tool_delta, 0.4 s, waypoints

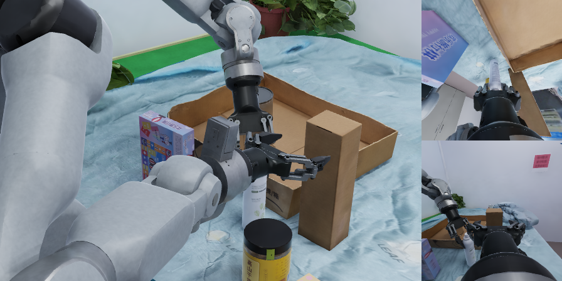R 162 565 963, 69 17 70, 71 0 -71, 101. L 86 681 1056, 12 77 -63, 98 -1 18, 45. Camera 809, 0 50 87, 100 0 0

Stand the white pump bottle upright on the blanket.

R500500500500500500501 L494499492500500500455
